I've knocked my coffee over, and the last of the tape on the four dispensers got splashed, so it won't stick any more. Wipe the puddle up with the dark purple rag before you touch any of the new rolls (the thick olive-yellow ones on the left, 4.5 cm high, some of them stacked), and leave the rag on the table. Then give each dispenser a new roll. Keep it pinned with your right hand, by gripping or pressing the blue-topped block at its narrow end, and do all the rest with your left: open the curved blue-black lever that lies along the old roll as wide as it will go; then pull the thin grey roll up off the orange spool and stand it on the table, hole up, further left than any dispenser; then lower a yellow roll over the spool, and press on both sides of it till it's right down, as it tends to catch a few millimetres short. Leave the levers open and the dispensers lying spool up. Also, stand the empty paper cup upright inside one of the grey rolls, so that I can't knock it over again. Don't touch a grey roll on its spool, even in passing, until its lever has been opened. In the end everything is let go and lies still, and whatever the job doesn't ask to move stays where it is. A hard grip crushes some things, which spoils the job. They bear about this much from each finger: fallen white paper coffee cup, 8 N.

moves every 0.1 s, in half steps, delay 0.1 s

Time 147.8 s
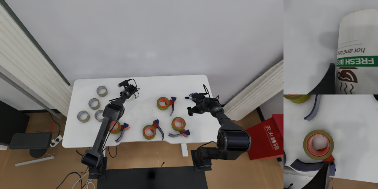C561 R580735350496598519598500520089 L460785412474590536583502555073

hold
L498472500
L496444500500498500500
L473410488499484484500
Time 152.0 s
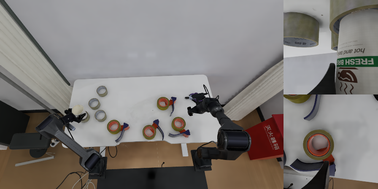C561 R580735350496598518598500520089 L381769363548557567417504556072

L498550500
L498530502
L500514502
L500506502
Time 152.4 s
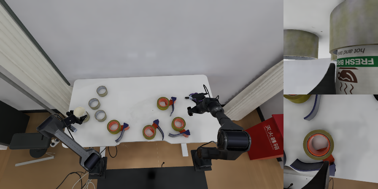C561 R580735350496598518598500520089 L381775363547557567417504556072

L500504502
L502504502
L502504502
hold
hold
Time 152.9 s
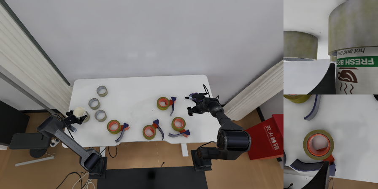C561 R580735350496598518598500520089 L380775363547558567417503555072

hold
hold
L500500500500500502513
L500498500500500500513
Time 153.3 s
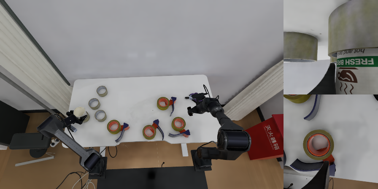C561 R580735350496598518598500520089 L381775363547558567417503555077

L500498500500500500526
L500498498500500500519
L489480483500500500510
L478462467
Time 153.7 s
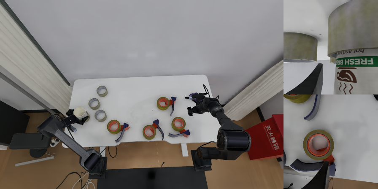C561 R580735350496598518598500520089 L380775363546558567417502556103

L469432438
L465410414
L493396405
L523392405
